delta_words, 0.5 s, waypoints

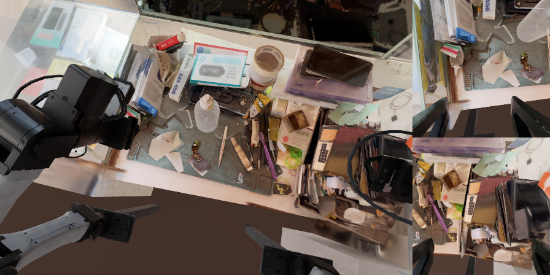R 373 443 51, 12 87 49, 98 -3 -19, 98. L -195 500 157, 9 93 35, 95 2 -31, 65. Camera 776, 0 97 25, 100 0 0

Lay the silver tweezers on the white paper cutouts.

L right 141 down 52 near 26 tipnear 2 ccw 7 tipleft 3 close 34
